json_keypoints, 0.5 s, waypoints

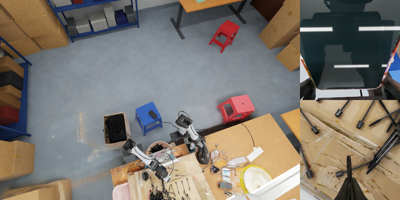R 318 -47 236, 46 29 -84, 54 -84 0, 3. L 79 332 78, -22 -2 -97, 0 -100 2, 78. Camera 236 -154 1726, -40 13 -90, 31 95 0
{"right": {"points": [263.3, -82.7, 337.0, 311.7, -37.7, 236.1, 324.4, -57.2, 236.2]}, "left": {"points": [105.7, 334.7, 194.6, 79.2, 283.6, 78.5, 79.0, 381.1, 76.6]}}

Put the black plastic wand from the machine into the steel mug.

{"right": {"points": [238.3, -125.8, 360.9, 307.8, -72.9, 278.0, 318.3, -89.9, 278.3]}, "left": {"points": [124.2, 384.3, 257.7, 100.9, 353.1, 140.7, 96.2, 409.7, 140.3]}}
